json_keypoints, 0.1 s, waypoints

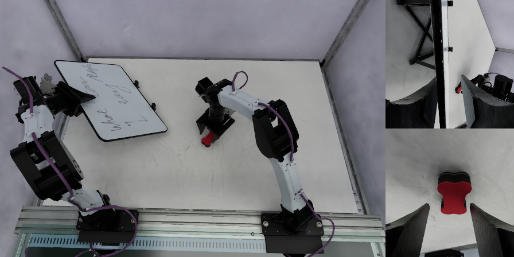R 330 -33 30, 0 0 -100, -64 -77 0, 59. L 377 397 189, 77 -34 -53, 34 -49 80, 29. Camera -174 14 960, 50 2 -87, 2 -100 0
{"right": {"points": [330.8, -33.6, 150.1, 355.9, -2.9, 30.1, 305.0, -63.6, 30.1]}, "left": {"points": [284.3, 438.0, 252.9, 385.4, 384.7, 208.7, 368.6, 408.8, 168.9]}}

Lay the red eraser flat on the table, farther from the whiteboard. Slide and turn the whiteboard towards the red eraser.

{"right": {"points": [331.7, -38.3, 137.5, 354.6, -10.8, 17.1, 306.7, -67.6, 18.0]}, "left": {"points": [286.7, 440.5, 244.5, 386.0, 391.2, 194.8, 372.9, 409.5, 164.7]}}
